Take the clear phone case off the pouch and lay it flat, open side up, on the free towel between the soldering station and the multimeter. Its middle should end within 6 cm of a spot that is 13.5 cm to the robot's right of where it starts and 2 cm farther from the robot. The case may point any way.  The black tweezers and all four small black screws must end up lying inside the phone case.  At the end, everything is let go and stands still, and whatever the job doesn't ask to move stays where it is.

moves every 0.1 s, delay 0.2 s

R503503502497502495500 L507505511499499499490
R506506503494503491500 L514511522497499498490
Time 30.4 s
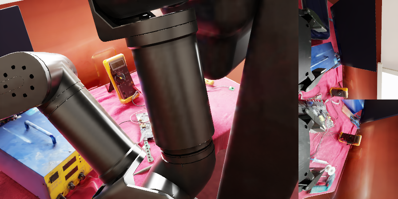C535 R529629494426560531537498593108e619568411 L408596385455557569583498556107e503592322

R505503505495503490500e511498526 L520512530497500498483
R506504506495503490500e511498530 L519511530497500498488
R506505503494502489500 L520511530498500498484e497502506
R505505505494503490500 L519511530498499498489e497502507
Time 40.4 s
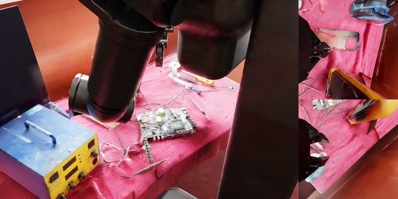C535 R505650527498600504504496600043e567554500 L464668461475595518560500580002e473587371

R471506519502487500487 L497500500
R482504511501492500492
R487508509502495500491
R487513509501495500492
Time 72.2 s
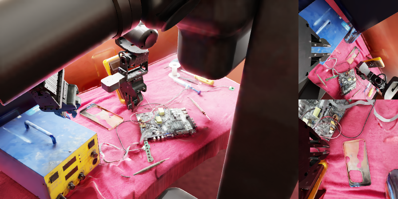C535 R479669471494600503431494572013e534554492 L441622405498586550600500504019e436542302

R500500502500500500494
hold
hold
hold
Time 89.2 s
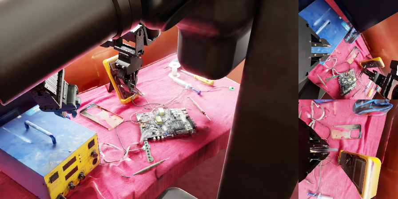C535 R475646468498600500562501579014e551567490 L441622405498586550600500504019e436542302

R464499488
R464499489
R464502490501499501490e463492488
R465506489e463491486
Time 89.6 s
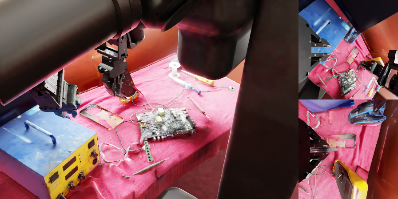C535 R463647463498600500561501579014e540568485 L441622405498586550600500504019e436542302

R471515492
R475522493
R486527496
R493524498
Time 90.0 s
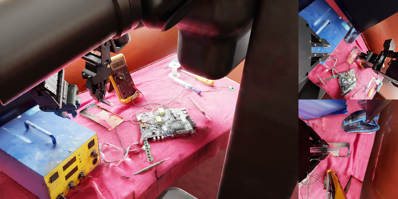C535 R449653459497600500561502579014e526566478 L441622405498586550600500504019e436542302

R498521499
R498511499
R499509499
R499510499
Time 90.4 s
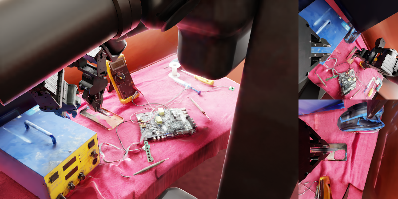C535 R447660459497600501561501579014e521566472 L441622405498586550600500504019e436542302

R500511499
R500509498
R500507499
R499506498
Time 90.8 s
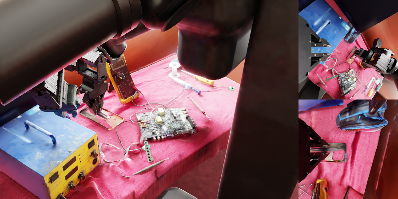C535 R447665459497600501561501579014e519566470 L441622405498586550600500504019e436542302

R500506498
R500505498
R500505499
R499504498
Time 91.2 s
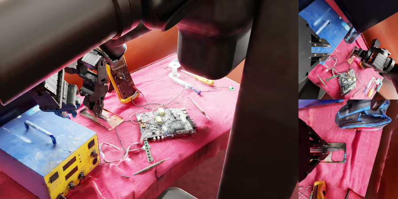C535 R447667459497600501561501579014e517567468 L441622405498586550600500504019e436542302

R499502498
hold
hold
hold
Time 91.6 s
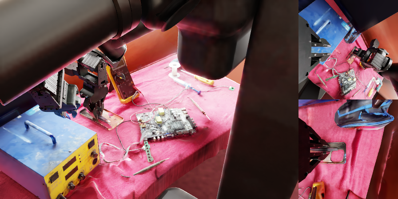C535 R447668459497600501561501579014e517567467 L441622405498586550600500504019e436542302

hold
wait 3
R500500500500499500514
R500500500500499500508
R500500500500500500506
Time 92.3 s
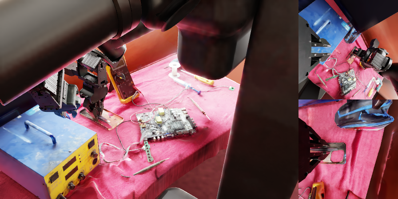C535 R447668458497600501560501580015e516566467 L441622405498586550600500504019e436542302

hold
hold
hold
R500486500
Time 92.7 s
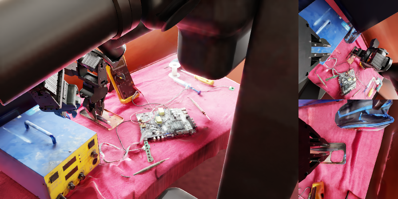C535 R447668459497600501560501580022e517566468 L441622405498586550600500504019e436542302

R500471500
R501465502
R503465502
R510469504499502501491
R516473506499504500491
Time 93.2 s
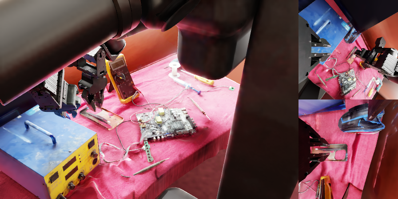C535 R448655459497600501560501580022e523566475 L441622405498586550600500504019e436542302

R526482508498509499494
R530488508496513498500
R535496509496513498500
R534500510497513498500
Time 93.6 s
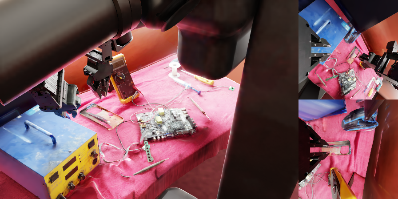C535 R457646461499600499569502572014e535567482 L441622405498586550600500504019e436542302

R536502509498512498500
R535501509498512498500e535496515
R536501509497512498500e534493515
R536501511498511498500
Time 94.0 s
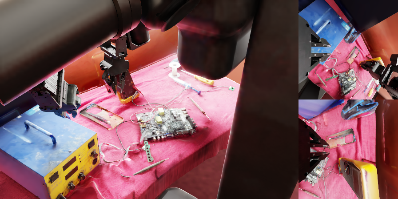C535 R468646465500600496580502560014e548569487 L441622405498586550600500504019e436542302

R535501510497511498500
R535501509497511498500
R535502510498512498500
R535503509497513497500e531488508
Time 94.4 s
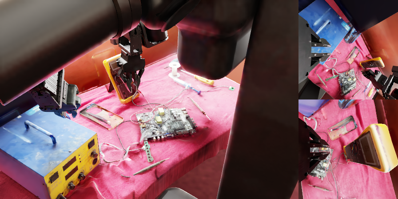C535 R484646470502600491590502544014e563566492 L441622405498586550600500504019e436542302

R533510509497513497500e526489506
R531516510498512497500
R524523505499507498500
R515524503
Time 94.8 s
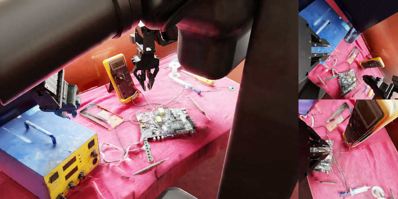C535 R495648473503599487596501528014e572564494 L441622405498586550600500504019e436542302

R510521502
R505512500
R502510499
R500511499
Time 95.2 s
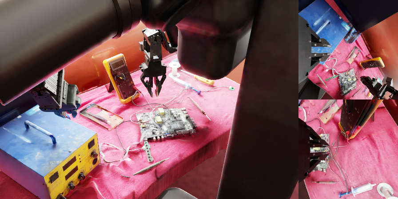C535 R500656475503599487597500524014e575564493 L441622405498586550600500504019e436542302

R502512499
R501509499
R501508499
R501507499
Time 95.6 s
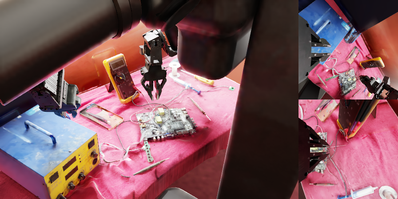C535 R500661475504599487597500524014e574566492 L441622405498586550600500504019e436542302

R501507499
R501506499
R501506499
R501504499
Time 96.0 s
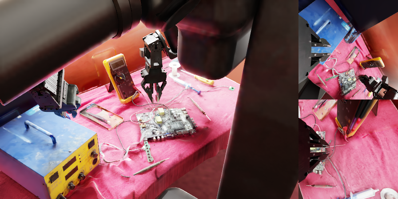C535 R500663475503599487597500524014e574567491 L441622405498586550600500504019e436542302

R501502499
hold
hold
hold
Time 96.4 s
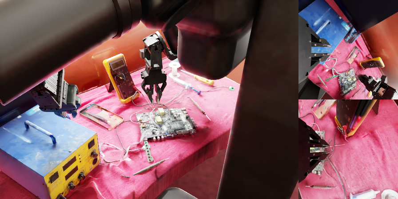C535 R501664475504599487597500524014e573567491 L441622405498586550600500504019e436542302

hold
R500503500
R500505499
R500505499
R500505499
R500505500
R501505499
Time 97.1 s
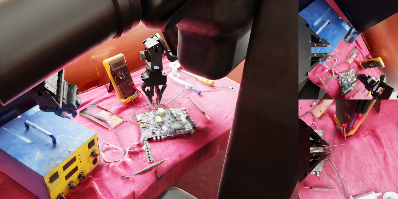C535 R501666475504599487597500524014e573568490 L441622405498586550600500504019e436542302

R501505500
R500506500
R500505500
R500503499
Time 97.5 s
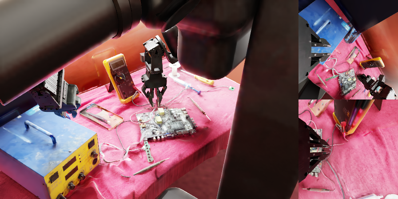C535 R501668475504599487597500524014e572568490 L441622405498586550600500504019e436542302

R500502500
R500502500
R500500500
hold
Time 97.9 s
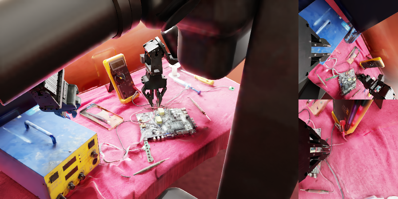C535 R501669475504599487597500524014e572569490 L441622405498586550600500504019e436542302

R500499500
R501498500
hold
R501500502
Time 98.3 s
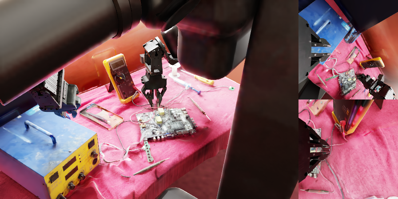C535 R501669474503599487597500525014e572569490 L441622405498586550600500504019e436542302

R501501502
R501501502
R500502501
R500502501
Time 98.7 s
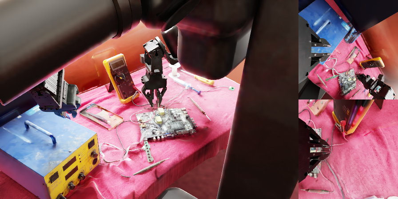C535 R501669474504599487597500525014e572569490 L441622405498586550600500504019e436542302

R500502500
R500500500
hold
R500499500
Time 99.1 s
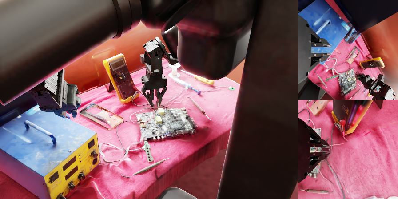C535 R501669474504599487597500524014e572569490 L441622405498586550600500504019e436542302

R501498500
R500499500
hold
hold
hold
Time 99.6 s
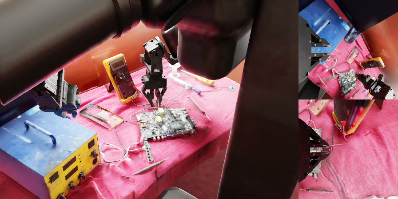C535 R501669474503599487597500525014e572569490 L441622405498586550600500504019e436542302

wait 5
R500500501497500500500
R500499502494500499500
R499499504495500499500
R498499504497500499500
R498500503
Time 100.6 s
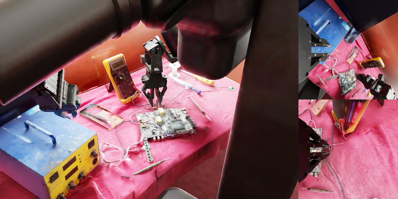C535 R501669474505598481597500524014e571568490 L441622405498586550600500504019e436542302

R498501502
hold
R500500500
hold
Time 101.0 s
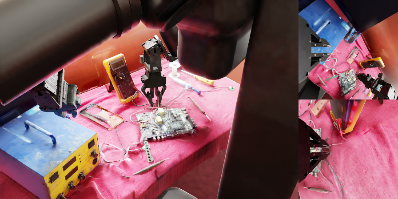C535 R501669475506598479597499524014e570568490 L441622405498586550600500504019e436542302

hold
hold
hold
hold
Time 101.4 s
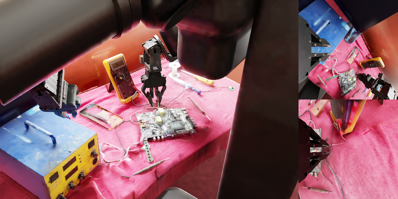C535 R501669475505598479597500524013e570568490 L441622405498586550600500504019e436542302

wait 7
R500501500
hold
R500502500
R500502500
R500500500
hold
R500499500
R500498500
hold
hold
hold
